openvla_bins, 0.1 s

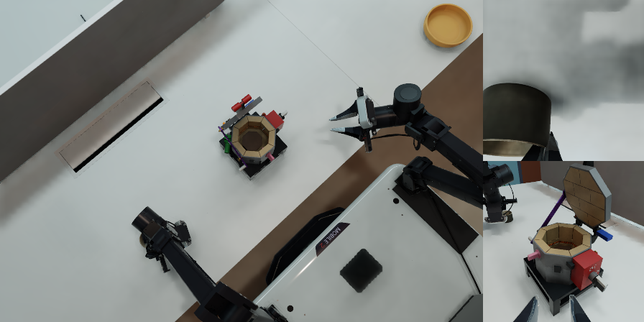R 248 -97 1008, -96 13 23, -9 -98 18, 27. L -273 259 1138, -41 35 84, 34 91 -21, 4. Camera 1200, -2 -22 -98

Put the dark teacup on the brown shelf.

128 128 128 128 128 128 80 128 127 126 129 127 128 0
